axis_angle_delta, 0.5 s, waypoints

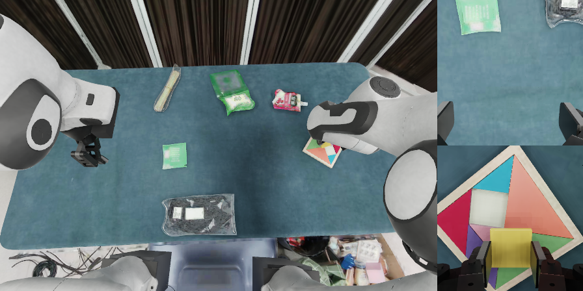R 486 -384 52, 1 -2 -100, -37 93 -2, 32. L 335 258 310, 0 -3 -100, -100 -4 0, 85. Camera 139 -11 833, 36 1 -93, 6 -100 1

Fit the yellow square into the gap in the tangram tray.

right position: -1.5 -2.3 0.2; rotation: 0.17 0.08 -0.98 6.7; gripper: 2.1
